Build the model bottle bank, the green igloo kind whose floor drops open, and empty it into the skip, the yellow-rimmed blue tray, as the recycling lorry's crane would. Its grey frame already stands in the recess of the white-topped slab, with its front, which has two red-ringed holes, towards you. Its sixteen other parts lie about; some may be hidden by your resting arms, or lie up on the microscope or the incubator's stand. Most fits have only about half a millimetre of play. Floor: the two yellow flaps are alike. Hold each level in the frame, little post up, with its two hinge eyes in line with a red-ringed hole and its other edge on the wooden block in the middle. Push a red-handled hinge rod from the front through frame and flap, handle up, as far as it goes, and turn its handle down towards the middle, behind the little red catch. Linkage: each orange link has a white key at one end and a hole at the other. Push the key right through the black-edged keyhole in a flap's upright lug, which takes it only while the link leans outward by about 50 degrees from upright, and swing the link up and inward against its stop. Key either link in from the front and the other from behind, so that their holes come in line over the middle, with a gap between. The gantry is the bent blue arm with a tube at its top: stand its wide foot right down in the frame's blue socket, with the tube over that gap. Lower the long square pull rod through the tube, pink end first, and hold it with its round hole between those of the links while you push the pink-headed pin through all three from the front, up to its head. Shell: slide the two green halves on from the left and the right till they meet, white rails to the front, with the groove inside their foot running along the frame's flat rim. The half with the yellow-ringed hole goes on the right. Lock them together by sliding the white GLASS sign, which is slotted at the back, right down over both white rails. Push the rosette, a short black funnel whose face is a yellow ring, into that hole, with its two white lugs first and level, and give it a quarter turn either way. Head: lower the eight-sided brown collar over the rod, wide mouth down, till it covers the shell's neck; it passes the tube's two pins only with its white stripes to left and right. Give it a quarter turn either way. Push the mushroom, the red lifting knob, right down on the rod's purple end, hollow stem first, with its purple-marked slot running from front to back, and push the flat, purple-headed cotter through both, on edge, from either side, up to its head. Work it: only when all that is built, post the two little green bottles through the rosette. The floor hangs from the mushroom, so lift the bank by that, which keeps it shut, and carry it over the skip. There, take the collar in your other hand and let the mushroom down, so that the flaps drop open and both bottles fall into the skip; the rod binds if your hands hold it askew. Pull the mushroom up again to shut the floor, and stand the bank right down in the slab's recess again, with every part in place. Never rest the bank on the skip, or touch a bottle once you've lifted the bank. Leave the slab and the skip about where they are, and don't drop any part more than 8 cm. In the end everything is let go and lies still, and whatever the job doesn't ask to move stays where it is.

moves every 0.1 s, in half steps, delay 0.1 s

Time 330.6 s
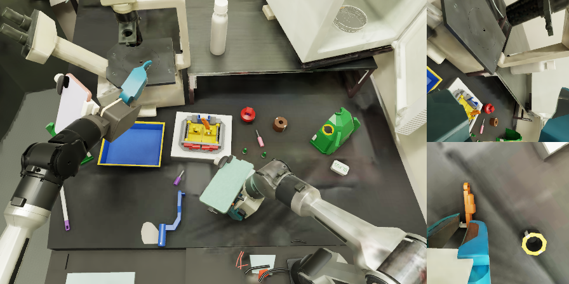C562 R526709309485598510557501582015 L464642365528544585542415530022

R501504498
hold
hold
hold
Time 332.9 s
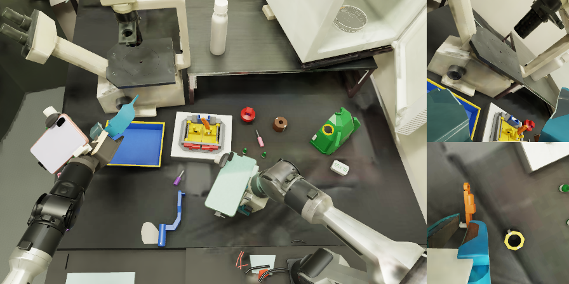C562 R529702314485597520547489588015 L449653357514527595573432509033

R493478515510498504500 L508484498506502501500
R493478515510498504500 L508484498
R494478513510498504500 L508484498
R494478513510498504500 L508486498
R493478515510498504500 L508486498
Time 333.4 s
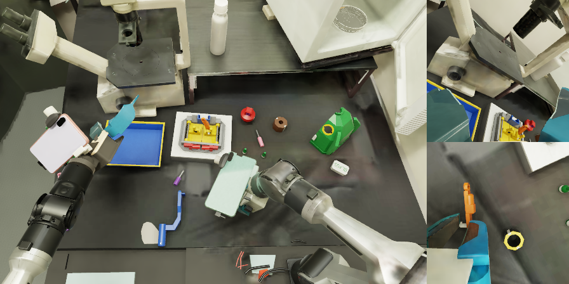C562 R529702314485597520546489588015 L449653357514527595574433508033

R493478515510498504500 L509486496
R494478513510498504500 L508486495
R493478515509498505500 L509486496
R493478515509498505500 L508486498
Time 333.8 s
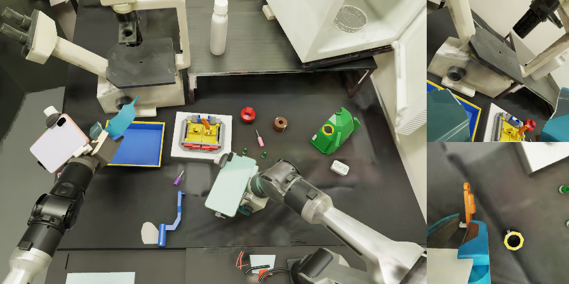C562 R529702314485597520546489588015 L449653357514527595574433508033

R494478513509498505500 L508486498
R494478513510498504500 L509486496
R493478515510500504500 L509486496
R493462531520494505500 L522480490510512506500
